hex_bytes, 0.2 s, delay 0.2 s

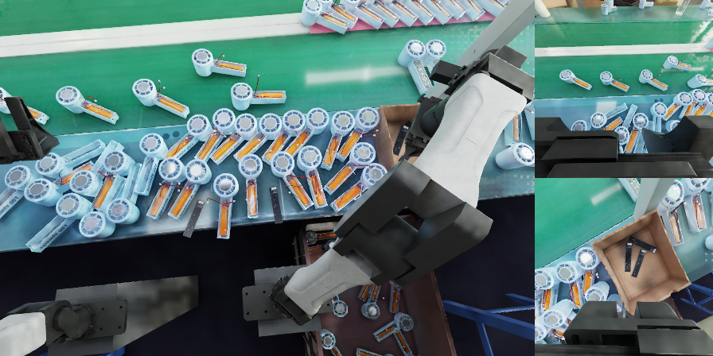R 309 540 239, 11 97 23, 91 -1 -41, 4. L -442 458 221, -5 71 70, 100 1 7, 74. Camera 671, 0 95 32, 100 0 0

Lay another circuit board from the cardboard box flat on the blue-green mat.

8F88369C67E38CE81C954800800800800800800000
